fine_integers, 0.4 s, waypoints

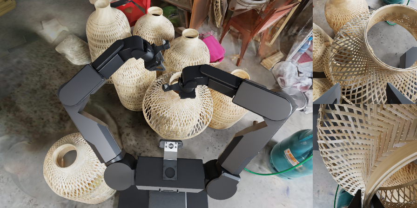R 340 -53 934, 9 0 -100, 99 11 9, 9. L 448 60 1026, 17 -63 -76, -98 -17 -8, 49. Camera -149 46 1683, 51 3 -86, 7 -100 0
34049,-5259,93417,20509,22871,963,872,44765,5975,102601,19906,-17220,8097,4914

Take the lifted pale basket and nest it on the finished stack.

34002,-5210,93443,20506,22879,954,0,45079,2879,102548,19230,-17806,7968,4976
